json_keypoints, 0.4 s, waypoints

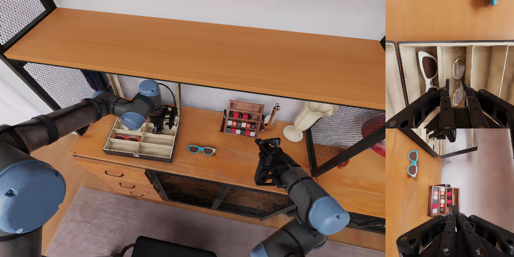R 574 -246 265, 81 39 -44, 47 3 88, 0. L 680 185 38, 0 0 -100, -100 -5 0, 25. Camera 217 -73 855, 52 10 -85, 19 -98 0
{"right": {"points": [476.4, -292.0, 317.9, 568.9, -246.0, 256.0, 578.5, -245.4, 274.0]}, "left": {"points": [679.9, 184.6, 158.1, 658.0, 183.4, 38.1, 702.5, 185.7, 38.2]}}

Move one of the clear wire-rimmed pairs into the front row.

{"right": {"points": [476.4, -292.1, 318.0, 568.9, -245.9, 256.3, 578.4, -245.4, 274.1]}, "left": {"points": [680.6, 184.9, 156.4, 659.6, 183.9, 36.4, 701.8, 186.1, 36.4]}}
